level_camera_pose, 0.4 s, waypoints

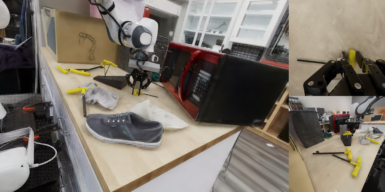R 9 281 727, -1 100 -1, -100 -1 -3, 28. Camera 294, 7 37 93, 98 -19 0
R502570432499600499400499497028

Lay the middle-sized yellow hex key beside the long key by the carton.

R501571432500600500400500497000
